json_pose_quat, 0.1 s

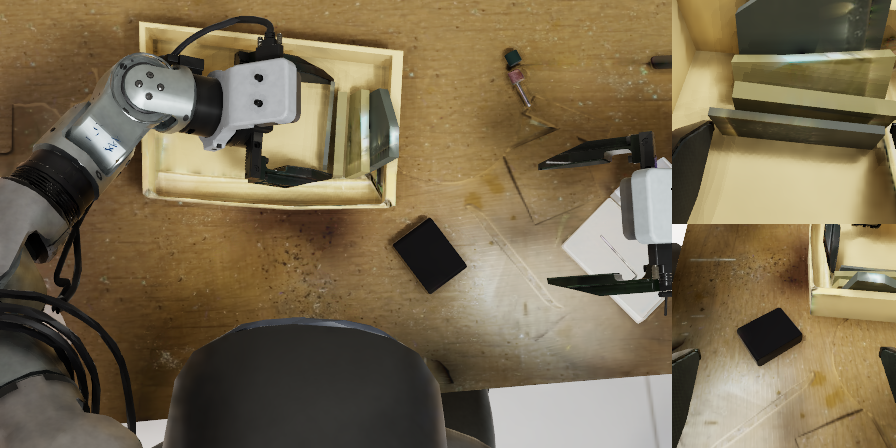R 189 -174 127, -7 87 -49, 100 7 -2, 82. L 275 10 18, -5 -86 -51, -100 1 7, 81. Camera 126 11 844, 8 -2 -100, 2 -100 2
{"right": {"position": [0.189, -0.174, 0.127], "rotation": [0.374, -0.590, -0.630, -0.338], "gripper": 0.082}, "left": {"position": [0.275, 0.010, 0.018], "rotation": [0.373, 0.623, -0.606, 0.325], "gripper": 0.081}}

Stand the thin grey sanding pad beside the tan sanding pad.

{"right": {"position": [0.188, -0.171, 0.125], "rotation": [0.369, -0.589, -0.641, -0.325]}, "left": {"position": [0.275, 0.013, 0.021], "rotation": [0.374, 0.623, -0.607, 0.324], "gripper": 0.082}}
